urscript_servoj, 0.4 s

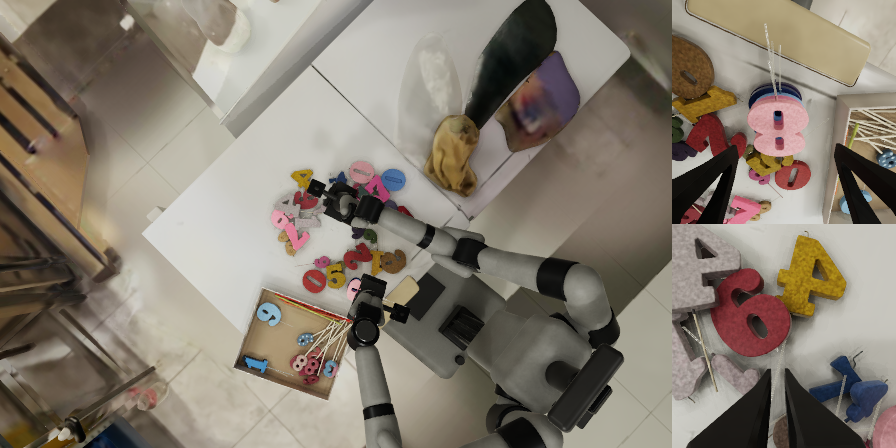R joints -30 -20 -5 -67 -4 71 0, 631 -14 23, 48 13 -87, 25 -97 -1, 11. L joints -89 53 -91 -103 -15 -28 -63, 371 140 112, -1 2 -100, -31 95 2, 78. Camera 517 95 1366, 3 -5 -100, -78 -63 0
servoj([-0.5195, -0.3440, -0.0932, -1.1670, -0.0672, 1.2368, -0.0071]) # right
rq_move(224) # right
servoj([-1.5570, 0.9217, -1.5924, -1.7915, -0.2565, -0.4970, -1.0982]) # left
rq_move(33) # left

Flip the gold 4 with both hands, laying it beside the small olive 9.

servoj([-0.5183, -0.3398, -0.0982, -1.1809, -0.0634, 1.2411, -0.0014]) # right
rq_move(221) # right
rq_move(30) # left
